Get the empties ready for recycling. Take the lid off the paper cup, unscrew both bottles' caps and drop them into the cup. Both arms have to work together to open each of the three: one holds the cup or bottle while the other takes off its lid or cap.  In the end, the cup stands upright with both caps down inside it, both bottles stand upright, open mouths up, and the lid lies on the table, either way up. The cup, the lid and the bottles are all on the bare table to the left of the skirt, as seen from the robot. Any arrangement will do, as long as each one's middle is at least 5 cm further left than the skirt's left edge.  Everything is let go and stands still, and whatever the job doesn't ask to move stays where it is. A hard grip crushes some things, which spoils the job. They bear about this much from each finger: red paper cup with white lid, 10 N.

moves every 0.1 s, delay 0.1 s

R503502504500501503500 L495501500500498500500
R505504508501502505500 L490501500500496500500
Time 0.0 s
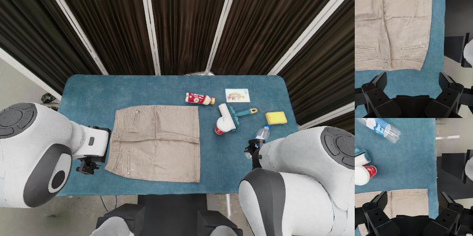C569 R563643261498600499489499401085e554559144 L435645271500600498495498400085e430559154

R512509518502504512500 L478502500500492500500
R517515528502505518500 L467504500500487500500
R522520535503506523500 L458505500500484500500
R525524541503506525500 L452507500500482501500
R526525544503506526500 L451509500500481501500
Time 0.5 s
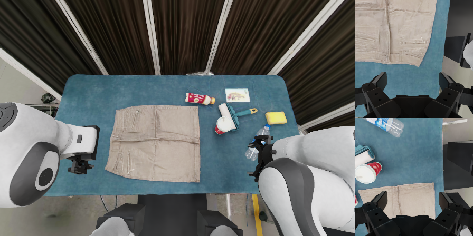C569 R569647268478597506482502402085e558556151 L425645271501600498509498400085e432559155

R526525545503506526500 L451510500500481501500
R526524547504506525500 L452511500500481501500
R526524548504506524500 L452511500500481502500
R526525548505506523500 L452511500500481502500
R526526547505505523500 L452510501499482502500
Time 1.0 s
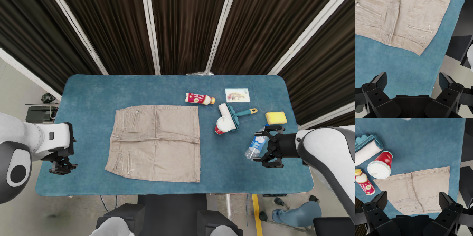C569 R578653282449584516472501404085e565552172 L408647271501600500531500405085e434558157

R524529545506505523500 L452509501499482501500
R523530544506504523500 L451508502499481501500
R519534543507504523500 L450508503499481501500
R515538542507504523500 L450508503498481502500
R509543537507504522500 L450509503498481502500
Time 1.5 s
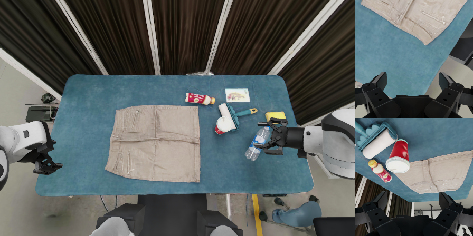C569 R584662296428563530462501407085e568554198 L391649270502600501552500414085e435555163

R504546532507504520500 L450509503498481502500
R501540524506502515500 L451509503498482501500
R499531517504501510500 L454508502498483501500
R499519513503500507500 L462507502498486501500
R500508510503499504500 L468507503498488502500
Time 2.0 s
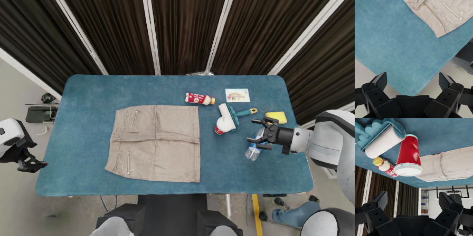C569 R584675303421549536458499409085e571561218 L375651270502600502569500427085e433553170

R501502507503499503500 L473506503498490502500
R501500505502499503500 L476505502498491502500
R501500504502499503500 L479505501498493501500
R501501503502500503500 L481505501498494501500
R501502503501500503500 L484504501498495501500
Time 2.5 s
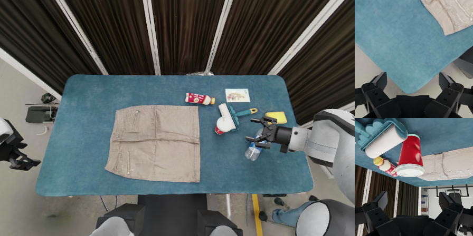C569 R584675304420548537458500409085e571563220 L368652271501600501575500434085e431552175

R500502503 L486504501499495501500
R500503503 L486504501499495501500
R500503503 L486504501499495501500
R500503503 L487504500499495501500
R500503503 L490504501499496501500
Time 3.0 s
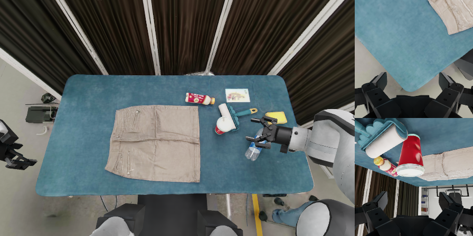C569 R584675304420548537458500409085e571563220 L364652271501600501578500437085e430552177

R500503503 L493504501499497501500
R501503502 L495504501
R501503502 L496504501
R501501501 L496503501
L496503501
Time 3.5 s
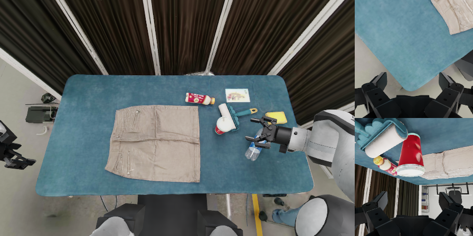C569 R584676304419546537458499409085e572564222 L363653271501600501579500439085e430552178

L496503500
L497502500
L497502500
L497502500
L497502500
L497502500
L497502500
L497501500
L497501500
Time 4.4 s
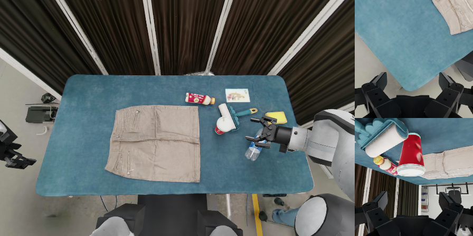C569 R584676304419545537458500409085e572564222 L363653271500600501580500439085e430551179

hold
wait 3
R497504502500499500500
R495507505500498500500
R490516510500496500500
R486525515500494500500
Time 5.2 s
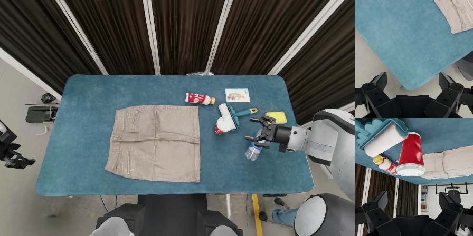C569 R583676305418545536460500409085e572565224 L362653271500600500580500439085e429551179

R481532518500492500500
R478536520499491499500
R474534519499492499500
R473530517499494499500
R480522513500496499500
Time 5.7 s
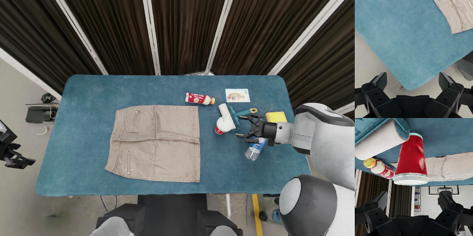C569 R573686311415544528468500405085e571570231 L362653271500600500580500439085e429551179

R483518510
R486515509
R487513508
R489512507499500497500
R491512507499500496500
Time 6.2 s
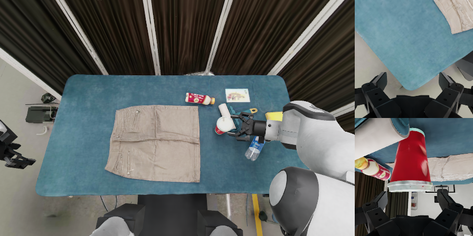C569 R566690313413542527471499404085e570574235 L362653271500600500580500439085e429551179

R492512507499501496500
R493513507499501496500
R493513506499501496500
R495512505499501496500
R496512504499501495500
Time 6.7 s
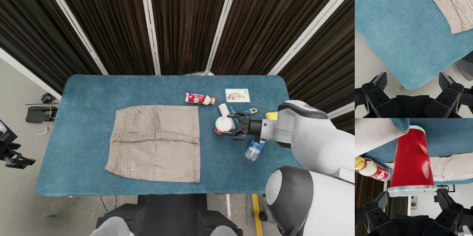C569 R563691314413542526471499404085e569574236 L362653271500600500580500439085e429551179

R496511504499501495500
R498510504500501495500
R498509503500501496500
R500509502499501496500
R501508501499501496500
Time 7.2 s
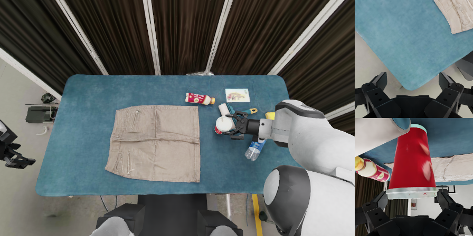C569 R562692315413542527470500404085e569575237 L362653271500600500580500439085e429551179

R501508501499500496500
R501508502499500496500
R501508502499500496500
R501508502499500496500
R501507502499500496500
R501507502499500496500
R501507501499500496500
R501506501499500497500
R501506501499500497500
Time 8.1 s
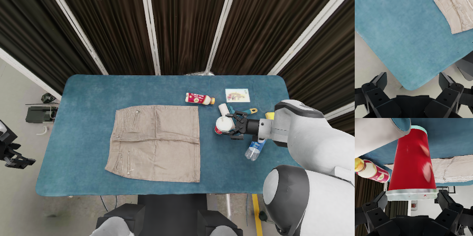C569 R562693315414543527470500404085e568575237 L362653271500600500580500439085e429551179

R501505501499500497500
R501505501499500497500
R501505501499500497500
R501505501499500497500
R501505501499500497500
R500504501
R500503500
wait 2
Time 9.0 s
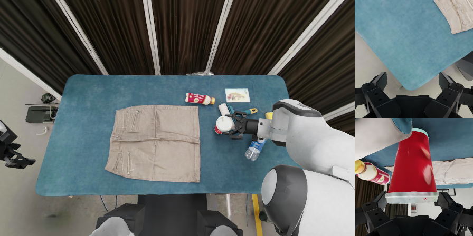C569 R562694316415545526470500404085e568575237 L362653271500600500580500439085e429551179

R502500499
R502500499
hold
hold
hold
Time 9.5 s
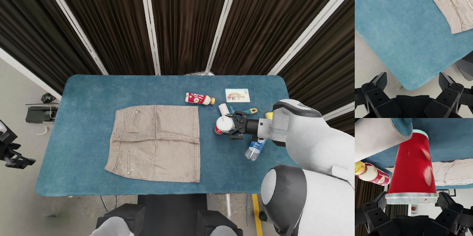C569 R562694316415546527470500405085e568575237 L362653271500600500580500439085e429551179

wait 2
R498499500500498500500
R497499500500495500500
R497499500500493500500
R496499501500491501500
R496499500500493501500
R497499500500495502500
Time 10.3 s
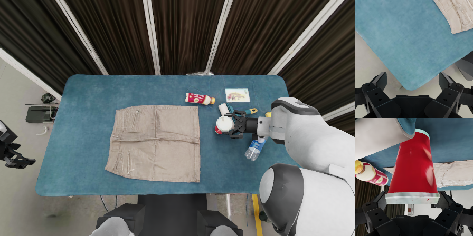C569 R561695316415547522476501403085e567576238 L362653271500600500580500439085e429551179

R498499498499497502500
R498497497499497502500
R498497497500498502490
R498496498500498503490
R498496498500498503493
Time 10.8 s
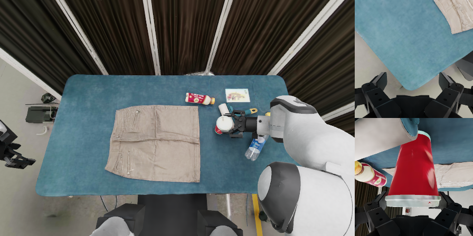C569 R561695317414547521477501403080e567577239 L362653271500600500580500439085e429551179

R498496498500498503500
R498496498500498502500
R498496497
R498496497
R498496497
R498496497
R498496497
R499496498
R500497499
R501496500
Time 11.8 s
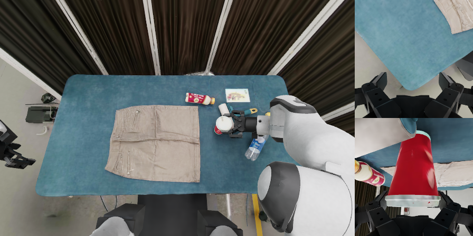C569 R561695316414547519478500402080e567577239 L362653271500600500580500439085e429551179

R501495500
R501490500
R501485500
R501473499
R501463499
R502454498
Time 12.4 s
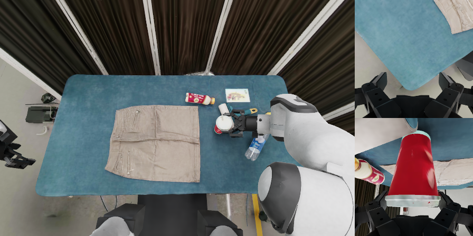C569 R560692317413546518480500402080e567575237 L362653271500600500580500439085e429551179

R502450497
R501457496
R500465494
R498478492
R497488491
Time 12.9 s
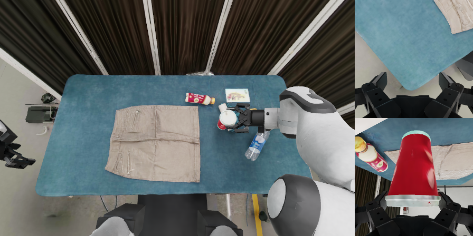C569 R562679318413547518480500402080e567570232 L362653271500600500580500439085e429551179

R497493490
R497495491
R498495492
R498494493
R498494493
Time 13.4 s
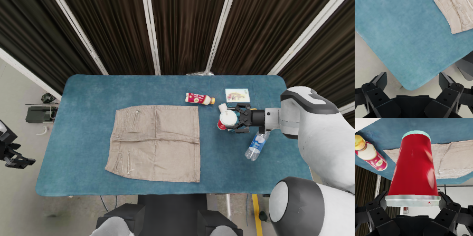C569 R561678318413546518479500402080e567569231 L362653271500600500580500439085e429551179

R498494493
R498494493
R498494493
R498494493
R498494494
R499494496
R500496497
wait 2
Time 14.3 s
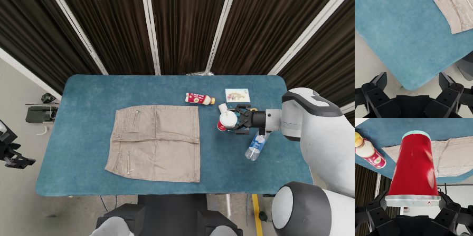C569 R561676316413545519479500402080e567568229 L362653271500600500580500439085e429551179

R501502501
R501503501
R501503502
R501503502
R502503502
R501503502
R501503502
R502503502
R501503502
R499496501
R497489500
R487479498
R477471495500499500490
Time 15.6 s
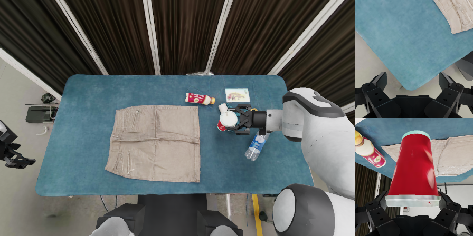C569 R560674315413545519479500402080e566566227 L362653271500600500580500439085e429551179

R465474492
R457481490
R453492488
R452501488499500498490
R452505489
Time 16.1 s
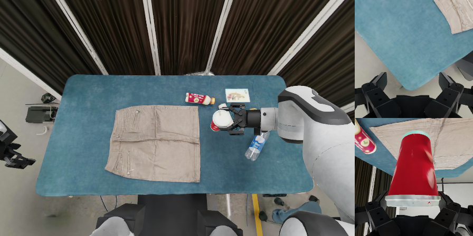C569 R546667311412544515483500402080e563561219 L362653271500600500580500439085e429551179

R453506491
R453506493501503499490
R454505494501503499490
R454505494501503499490
R454504494501503499490
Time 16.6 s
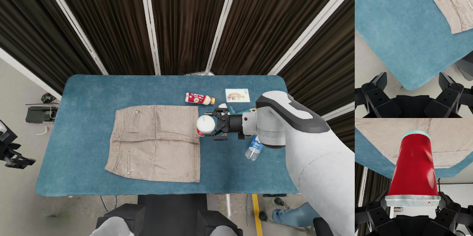C569 R528668306412545513485499401080e559558214 L362653271500600500580500439085e429551179

R454504494501503499490
R454505494501503499490
R454505494501503499490
R455505493501503499490
R455505493502503499490
